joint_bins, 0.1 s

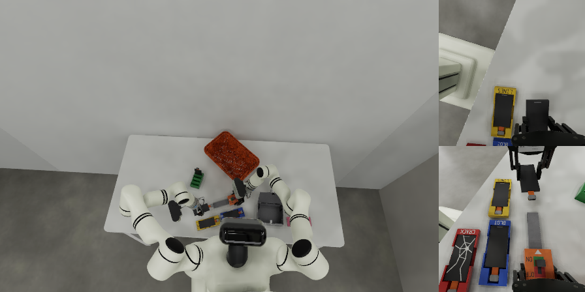R joints 62 111 -120 -36 79 69 -88, 345 -20 17, -12 41 -91, 96 29 0, 48. L joints -49 -73 156 101 -69 -49 -179, 275 166 66, 7 -17 -98, 93 38 0, 40. Camera -90 48 1405, 48 1 -87, 0 -100 -1

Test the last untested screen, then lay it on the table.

128 128 128 128 128 128 128 148 143 142 129 134 127 139 137 119
